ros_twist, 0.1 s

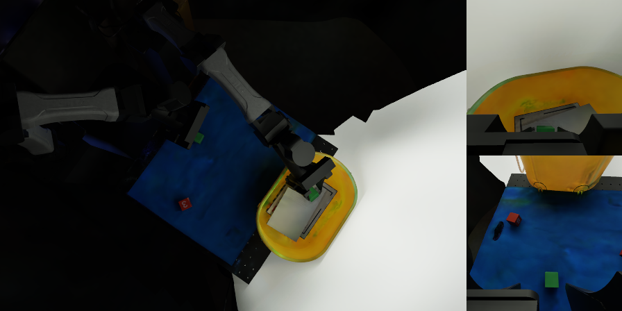R 322 38 93, 64 16 -75, 15 -99 -8, 74. L 699 74 102, 88 -27 -39, -28 -96 4, 42. Camera 517 -55 1066, -6 9 -99, 83 56 0

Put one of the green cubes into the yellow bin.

right_twist: {linear: {x: 0.039, y: 0.005, z: -0.086}, angular: {x: 0.00, y: 0.00, z: 0.00}}
right_gripper: {position: 0.066}
left_twist: {linear: {x: 0.000, y: 0.000, z: 0.000}, angular: {x: 0.00, y: 0.00, z: 0.00}}
left_gripper: {position: 0.042}
